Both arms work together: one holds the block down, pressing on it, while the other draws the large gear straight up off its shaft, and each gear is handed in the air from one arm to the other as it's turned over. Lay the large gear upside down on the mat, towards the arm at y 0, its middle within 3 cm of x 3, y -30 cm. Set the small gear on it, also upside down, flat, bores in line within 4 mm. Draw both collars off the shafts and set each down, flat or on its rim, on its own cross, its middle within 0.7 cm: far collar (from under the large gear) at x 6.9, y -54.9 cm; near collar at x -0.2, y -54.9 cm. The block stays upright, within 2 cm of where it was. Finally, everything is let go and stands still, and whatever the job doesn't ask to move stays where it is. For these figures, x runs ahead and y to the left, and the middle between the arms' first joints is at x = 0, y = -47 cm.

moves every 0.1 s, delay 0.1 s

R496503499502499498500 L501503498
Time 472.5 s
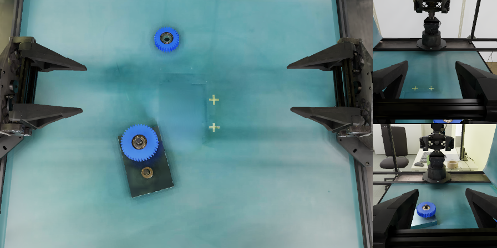C577 R545624295400499501501500600064 L462628294600503499499500400064

R492506498504499495500 L501504496499500501500
R484513495508498490500 L502511491498501503494
R478515494512497487500 L504516488496501505494
R473516491513495485494 L506522485495501507490
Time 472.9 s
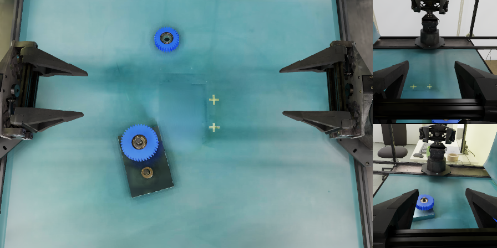C577 R542628295400508499499492600064 L462630292600505497498500400060

R472516491514495485494 L506527482494500509493
R472516490514494485494 L506529481494499509490
R472515490514494485500 L506531480494498510493
R472515490514493485495 L507530481496497509490
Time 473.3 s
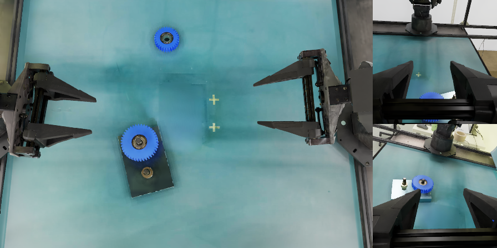C577 R533636292404529496489476597058 L464639285599514495496494400048

R472514490514493486500 L507529481498497509493
R472514490514492486500 L506528481499496508490
R472513491514492486500 L507526481499495508493
R472513490513492486495 L508524479500494507490
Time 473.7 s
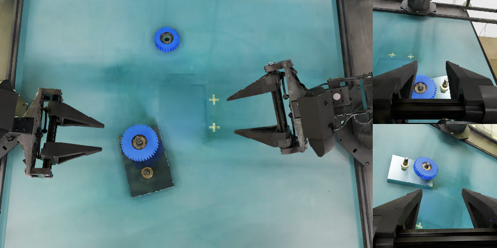C577 R524645289413549495474462589054 L466651278596526498501490400036

R472513490512492486495 L509523479500494506493
R472511490512491487494 L509522479501493505490
R472510490512491487500 L509522479501493505493
R473511490512491487500 L509522478501493505490
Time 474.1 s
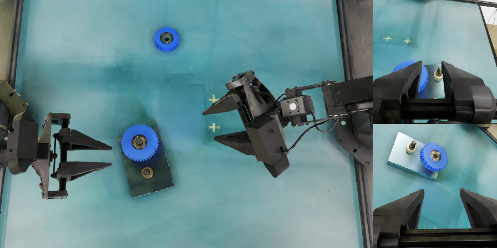C577 R515653286425566496456455578048 L468661271593535505509492401023

R473511490512491487500 L508523478501493505493
R473510490512490487495 L508523478501493505490
R473509490512490487495 L507523478502494504493
R473508491511490487494 L508522480502494503494
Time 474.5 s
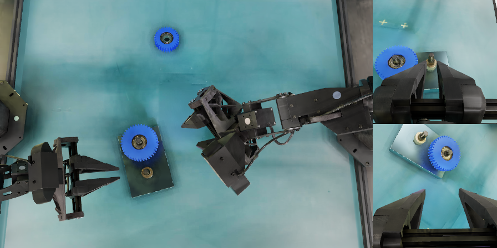C577 R506661283440580500439454564044 L470671263589543514517496402010

R473508491511489487500 L509521481502495503500
R473507492511489487500 L510519484501496502500
R473506491510489487500 L511517488500496501500
R475506491509489488495 L513514493500497500496
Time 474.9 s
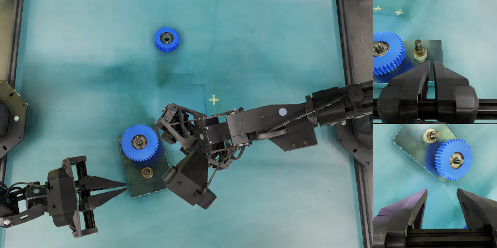C577 R498669280457590505422460547040 L473681257586547521523501403003

R477505492508490490495 L513510497
R483498494505493494500 L511504500
R487496497503496498500 L510500502
R489496500 L509499501
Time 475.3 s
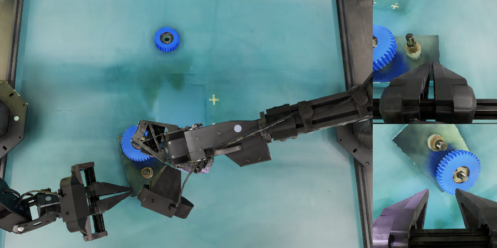C577 R491675278470595510412468535036 L476686256585547522524502403000

R490496500501498501500 L508498501498501499500
R491493500 L507498501
R492492501 L506497501
R493488501 L505496500
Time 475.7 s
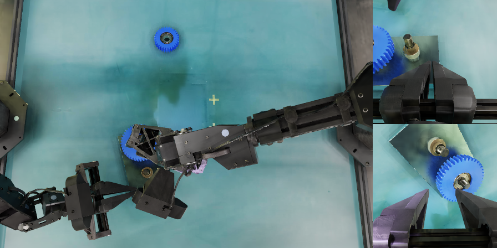C577 R490679278472595511410470532036 L477688256585548521523502403000

R493488502 L505495501
R493489502 L505496501
R492490503500500503500 L506496501
R494490503 L505496501
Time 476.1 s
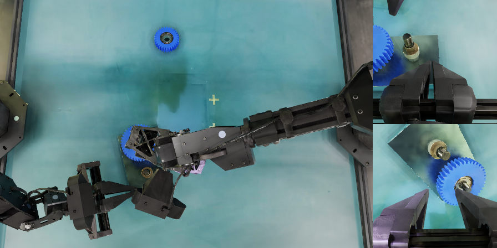C577 R489681278472595511410470532036 L478688256585548521523502403000

R494485503499500503500 L505495501
R494484503499500504500 L504494501
R494484503499501504500 L504494500
R495484504499501504500 L504493500
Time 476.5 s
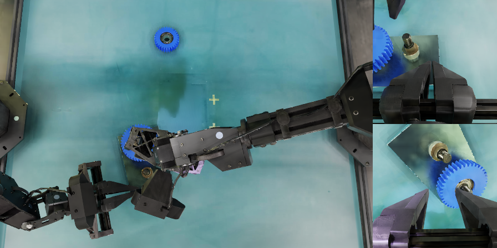C577 R489682278473596511410471531036 L478689256585548521523502403000

R495484504500501503500 L504494501
R496485503499501503500 L503494501
R496486502499501503500 L502495500
R498489500 L501496499
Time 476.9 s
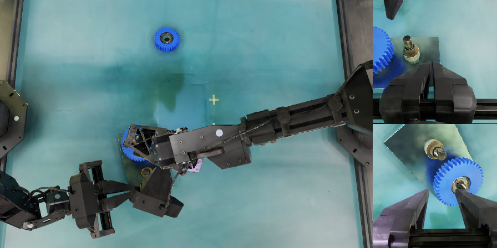C577 R488681279472595511410470532036 L479688257585547521524501403000

R499493500 L501497499
R499497499
hold
hold
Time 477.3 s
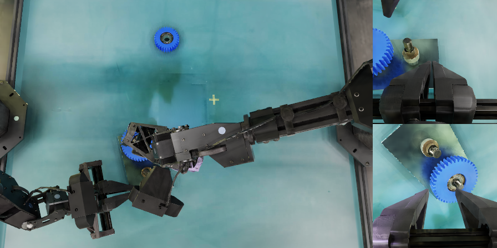C577 R487679279470595510411468532036 L479687257586547521524501403000

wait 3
R501501505 L500500504
R503501509 L500501509
R502504509 L499504508
R502508507 L497507506
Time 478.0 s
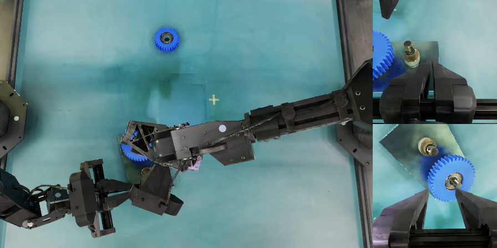C577 R487678280469595510411467532036 L480687257586546521524499403000

R502513504 L497510503
R502516502 L497513504
R501521502 L496517504
R501527503501500497500 L496519504
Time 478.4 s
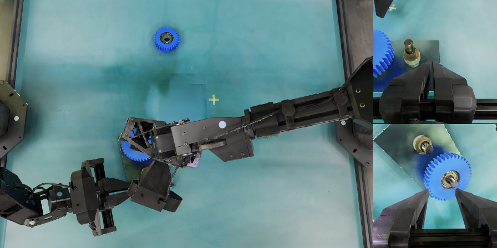C577 R486678281467594510412466533036 L480688257586546520524498403000

R502525504501500497500 L496516504
R503524504501500497500 L496515504
R503523504501500496500 L497514504
R504523504501500496500 L497512504
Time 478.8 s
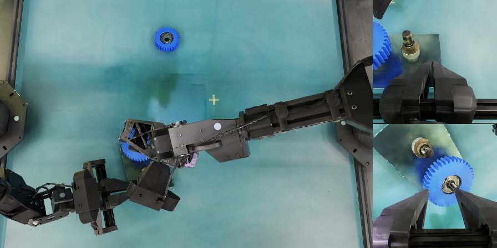C577 R485682281467594510412466532036 L480692257586546520524498403000

R503521502 L497512505
R504520502 L497512505
R504519502 L497510504
R505519502501500497500 L497509504
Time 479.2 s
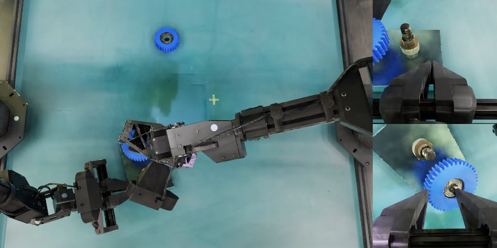C577 R484684281467594510412466532036 L480695258586546520523499403000

R506520503501500497500 L497509504
R507521502500501496500 L497508504
R508520502500501496500 L497508503
R508520502500501495500 L497508503
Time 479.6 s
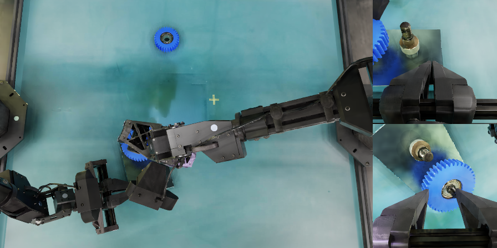C577 R483684281466593510412464531035 L480695258587546520523499403000

R508520502500501495500 L496508504
R509521503500501495500 L497507503
R508520502500501495500 L497508503
R508519503500501496500 L497507503
R508519503500501496500 L496507503
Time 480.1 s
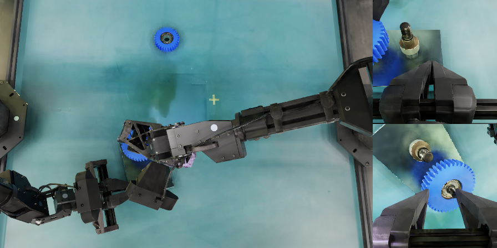C577 R483684281466593510412464531035 L480695258587545520523499403000

R508519503501501495500 L497506503
R509520503501501495500 L497507503
R508519502500501495500 L496507503
R508520503500501495500 L496507502
R508519503501501495500 L497506503
R508519502501501495500 L497506503
R508519503500501495500 L496506503
R508519502500501495500 L496507503
R508519502500501495500 L497506503
R508519502500501495500 L497506503
R508519502500501495500 L497506503
R508519502500501495500 L497506503
R508519503500501495500 L497506503
R508520503501501495500 L497506503
R508519502500501495500 L497506503
R508519502500501495500 L497506503
R509519503501501495500 L497506503
R508519503501501495500 L497506503
R508520502501500495500 L497506503
R508520502500501495500 L496507503
R508519502500501495500 L496506503
R500500500500500500500 L500500500500500500500
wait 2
R501502500 L499502501
R501499500500500497500 L499502501
R502497500501501494500 L500503500
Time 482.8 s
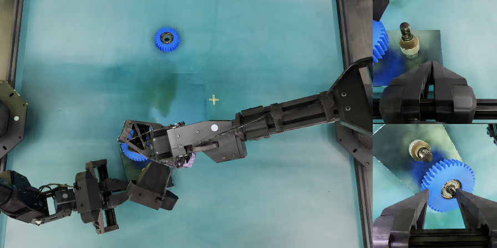C577 R483684281466593510412464532035 L480695258587545520523499403000

R504496501501501495500 L500504500
R507498501 L499505500
R508501499 L499505501
R509502499 L499505501
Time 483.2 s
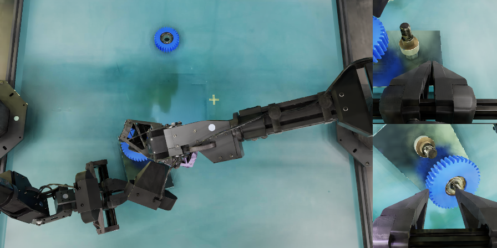C577 R485684282471595511411469533035 L480695258587544520524498403000

R506502498 L498505501
R504502499 L499504501
R501505499 L498505501
R499504499 L498505501
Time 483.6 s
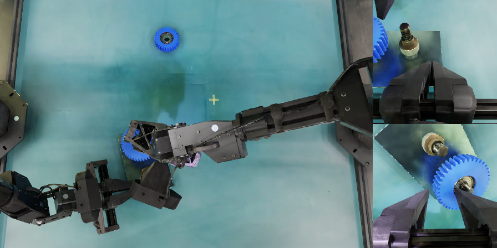C577 R487687282471595511410469532035 L480695258587544520524498403000

R498504500 L498504500
R498506500 L498504501
R498508500 L498505502
R498508500 L498505501
